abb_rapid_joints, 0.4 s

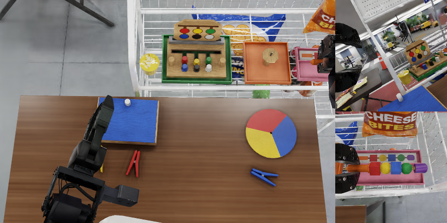R joints -56 -48 59 -69 -157 -21 -65, 597 -435 95, 28 -11 -96, -96 6 -28, 16. L joints -32 58 -91 -134 -94 65 -38, 440 125 230, 95 -21 -25, -13 48 -87, 38. Camera 148 -12 1070, 31 0 -95, -2 -100 0
T_ROB_R: MoveAbsJ [-55.7,-47.9,58.8,-69.3,-157.4,-21.3,-64.6], vmax, fine, tool0;
T_ROB_R: g_MoveTo 15.7;
T_ROB_L: MoveAbsJ [-31.7,57.8,-90.9,-134.2,-93.7,65.1,-38.4], vmax, fine, tool0;
T_ROB_L: g_MoveTo 38.0;

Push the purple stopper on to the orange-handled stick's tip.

T_ROB_R: MoveAbsJ [-55.8,-47.7,58.9,-68.7,-157.3,-21.0,-64.3], vmax, fine, tool0;
T_ROB_R: g_MoveTo 0.0;
T_ROB_L: g_MoveTo 38.4;
